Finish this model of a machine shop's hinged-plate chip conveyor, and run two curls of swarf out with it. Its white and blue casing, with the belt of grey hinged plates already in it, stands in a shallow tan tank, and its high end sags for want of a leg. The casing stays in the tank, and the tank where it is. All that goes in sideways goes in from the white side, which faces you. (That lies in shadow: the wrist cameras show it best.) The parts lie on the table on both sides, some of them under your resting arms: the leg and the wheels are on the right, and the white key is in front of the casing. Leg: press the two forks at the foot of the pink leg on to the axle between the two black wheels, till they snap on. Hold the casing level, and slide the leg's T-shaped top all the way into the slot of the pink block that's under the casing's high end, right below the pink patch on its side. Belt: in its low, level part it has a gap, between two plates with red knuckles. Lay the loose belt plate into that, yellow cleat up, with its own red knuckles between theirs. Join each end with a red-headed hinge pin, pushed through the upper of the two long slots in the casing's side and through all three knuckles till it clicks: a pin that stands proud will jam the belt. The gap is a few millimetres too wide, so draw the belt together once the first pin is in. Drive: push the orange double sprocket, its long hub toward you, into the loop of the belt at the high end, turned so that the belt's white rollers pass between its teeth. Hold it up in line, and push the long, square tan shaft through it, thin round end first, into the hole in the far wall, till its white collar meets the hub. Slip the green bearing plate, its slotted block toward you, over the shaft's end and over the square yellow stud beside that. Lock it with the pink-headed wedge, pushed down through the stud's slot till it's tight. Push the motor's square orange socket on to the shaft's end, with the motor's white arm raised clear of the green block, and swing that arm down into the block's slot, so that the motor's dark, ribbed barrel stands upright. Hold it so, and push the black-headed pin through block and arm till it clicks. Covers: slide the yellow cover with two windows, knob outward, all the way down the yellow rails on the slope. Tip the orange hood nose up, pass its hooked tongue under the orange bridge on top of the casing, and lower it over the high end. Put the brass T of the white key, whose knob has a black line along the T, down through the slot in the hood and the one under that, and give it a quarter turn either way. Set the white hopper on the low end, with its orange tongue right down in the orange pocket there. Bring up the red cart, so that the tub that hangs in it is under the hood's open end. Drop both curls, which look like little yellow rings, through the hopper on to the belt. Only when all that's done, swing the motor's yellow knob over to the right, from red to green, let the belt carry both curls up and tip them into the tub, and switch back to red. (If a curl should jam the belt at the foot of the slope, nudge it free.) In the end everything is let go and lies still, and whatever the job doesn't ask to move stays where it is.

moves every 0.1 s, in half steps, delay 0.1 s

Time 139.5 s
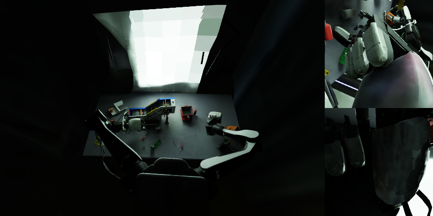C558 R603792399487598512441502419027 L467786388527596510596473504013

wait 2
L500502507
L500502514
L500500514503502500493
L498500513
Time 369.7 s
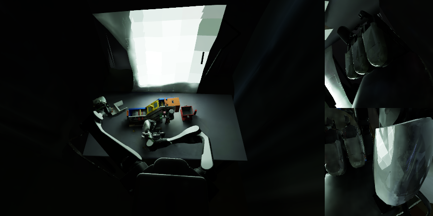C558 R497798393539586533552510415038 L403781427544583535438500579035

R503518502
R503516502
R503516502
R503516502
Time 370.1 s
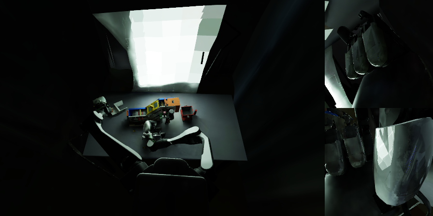C558 R498801394539586534552510415038 L403781427544583535438500579035

R502512501500500500479
R501508498500500500479
R501506498500500500473
R501504498499500502484
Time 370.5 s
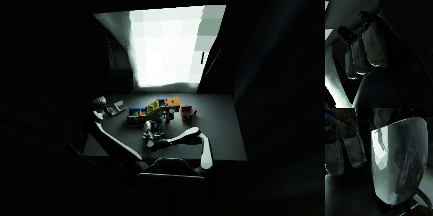C558 R498802394539586534552510415019 L403781427544583535438500579035

R498502499499500502486
R498502499500500500486
R500502497500500500486
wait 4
R500468490
R498436482
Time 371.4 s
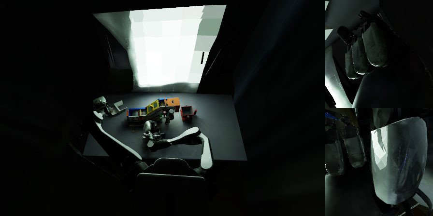C558 R499802393539586533552509415019 L403781427544583535438500579035

R495412479
R492396487505498503490
R492404487501500508490
R489412488499500512490
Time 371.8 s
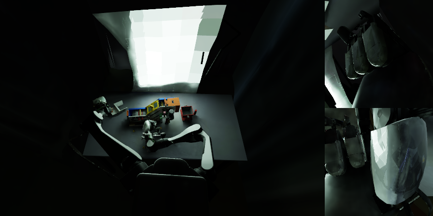C558 R498788387538587531552508415019 L403781427544583535438500579035

R480438498494500523490
R471462507487500532490
R472470515485500536490
R476466520486500534490
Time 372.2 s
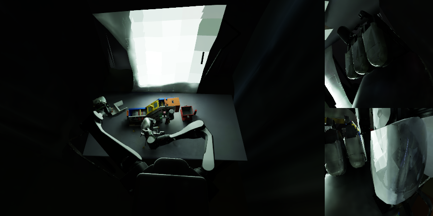C558 R493781385520596520550508414019 L403781427544583535438500579035

R480456522488500535490
R481450523488500538490
R488444524489498536490
R494440525489496536490
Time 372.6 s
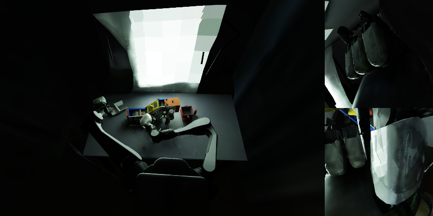C558 R487775387495599509548510413019 L403781427544583535438500579035

R504438525489496536490
R510436524491496538490
R517438524491496538490
R523438523489496536490
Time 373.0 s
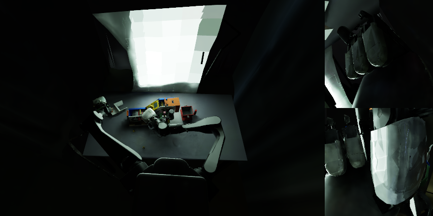C558 R486765388468595498549514414019 L403781427544583535438500579035

R531438522489496536490
R536438522491496538490
R543438523492494536490
R549440524490492535490
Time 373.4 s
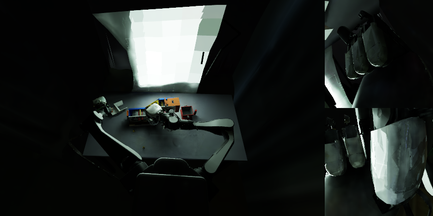C558 R489754389445582485550518415019 L403781427544583535438500579035

R558436528490492535490
R565434533490492535490
R573434549489492534490
R581436559487490530490
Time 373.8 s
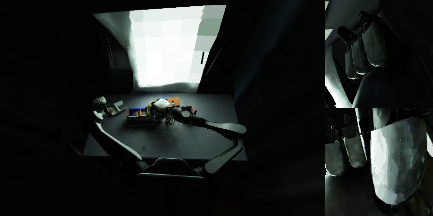C558 R496742391429563470553521418018 L403781427544583535438500579035

R578448569487492525490
R572458572488492524490
R559468566492492519490
R556480563490490518490
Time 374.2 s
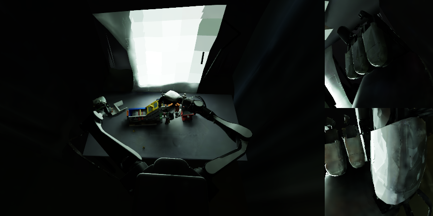C558 R509734402422548459556522420018 L403781427544583535438500579035

R553490564490488518490
R556498566490488518490
R554514567495490511490
R547524562501492506490
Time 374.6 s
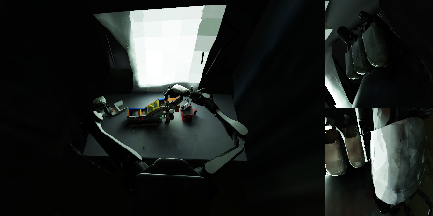C558 R519733412422535449560523424018 L403781427544583535438500579035

R535526551503492502490
R526520540503492502490
R515512528
R507514522507496497490
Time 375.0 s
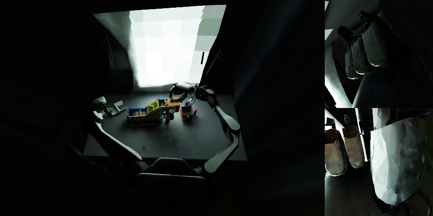C558 R526737420423534446563525427018 L403781427544583535438500579035

R505514521511496495490
R505514518510498492490
R504512515509498494490
R504508512508498496490
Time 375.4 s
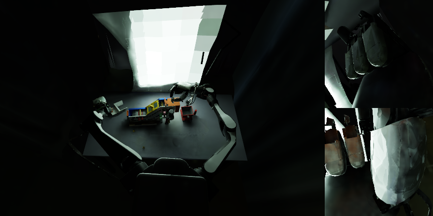C558 R527740423426540446566526430018 L403781427544583535438500579035

R502508514508498496490
R502508514509498494490
R504508512509498494490
R501504508505500496490
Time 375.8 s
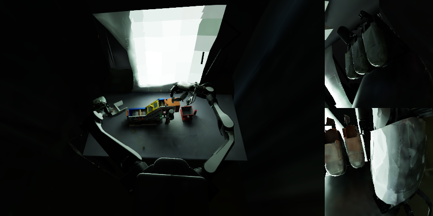C558 R528742425428545447568527432018 L403781427544583535438500579035

R501500506
R499498504
hold
hold
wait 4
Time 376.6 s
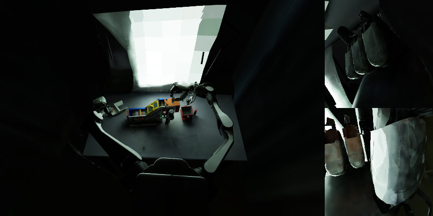C558 R528742425428546447568528432018 L403781427544583535438500579035

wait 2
R503502502496514502490
R505502503493528503490
R509504497492536501490
R515508493493538500490
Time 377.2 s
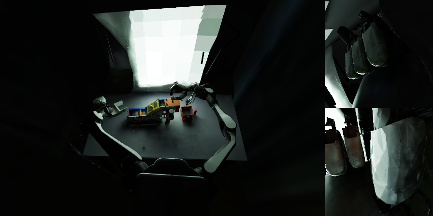C558 R527741428420544459556528422018 L403781427544583535438500579035

R515506489493536500490
R512506486496534499490
R509504487497532498490
R507506483496528499490
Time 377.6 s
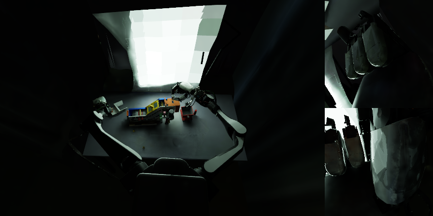C558 R528741428412542480534527410018 L403781427544583535438500579035

R504506483496524499490
R503508482496522499490
R500506486496522499490
R497506483496520499490
